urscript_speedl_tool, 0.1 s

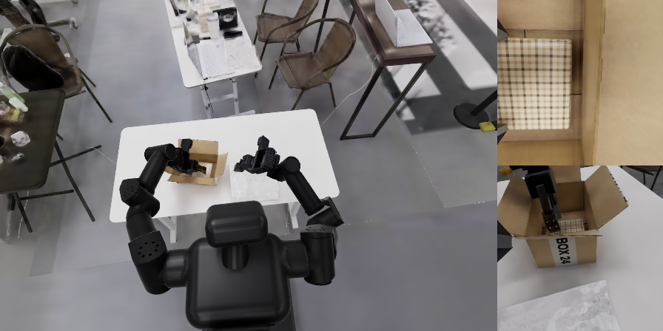R -75 1085 560, -67 72 17, 70 70 -17, 0. L -288 1234 615, 28 95 13, 96 -27 -9, 77. Camera 1286, -2 88 47, 100 2 0

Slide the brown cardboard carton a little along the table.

speedl(in_tool([0.000, 0.000, 0.000, 0.00, 0.00, 0.00]), a=5) # right
rq_move(255) # right
speedl(in_tool([-0.045, 0.030, -0.008, 0.02, -0.25, 0.02]), a=5) # left
rq_move(101) # left
